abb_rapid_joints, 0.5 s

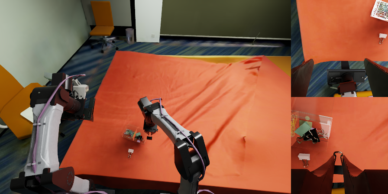R joints 31 105 89 -61 9 34, 318 -49 113, 27 -2 -96, -8 -100 0, 14. L joints 12 85 110 -88 6 10, 270 276 299, 46 -1 -89, 0 -100 1, 87. Camera -80 -40 823, 70 4 -72, 6 -100 1
T_ROB_R: MoveAbsJ [30.6,104.9,88.7,-61.0,8.9,34.0], vmax, fine, tool0;
T_ROB_R: g_MoveTo 13.6;
T_ROB_L: MoveAbsJ [12.1,84.9,109.5,-87.8,5.7,10.3], vmax, fine, tool0;
T_ROB_L: g_MoveTo 87.0;

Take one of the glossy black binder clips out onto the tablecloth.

T_ROB_R: MoveAbsJ [27.2,103.7,75.0,-50.8,5.0,20.5], vmax, fine, tool0;
T_ROB_R: g_MoveTo 0.0;
